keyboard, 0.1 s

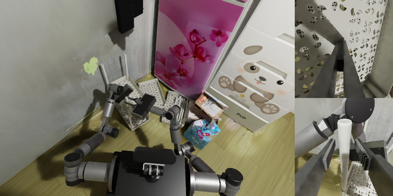R -106 932 542, -81 31 49, 52 0 86, 31. L -112 1192 711, 36 90 26, 74 -44 51, 0. Camera 1486, 2 86 52, 100 -3 0

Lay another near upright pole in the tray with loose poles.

R> d1 f1 x31
